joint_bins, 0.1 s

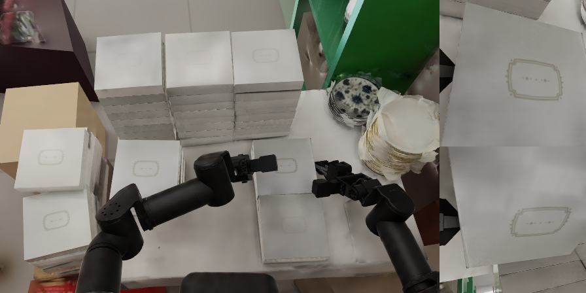R joints -25 -48 36 -74 21 -13 28, 557 -286 76, 64 44 -63, 70 1 71, 0. L joints -56 13 -75 -81 9 56 -26, 534 -60 78, 39 -34 -85, -92 -19 -35, 0. Camera 43 5 1232, 44 3 -90, 5 -100 -1

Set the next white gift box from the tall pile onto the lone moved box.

129 127 128 128 128 129 128 0 129 129 128 128 128 128 128 1
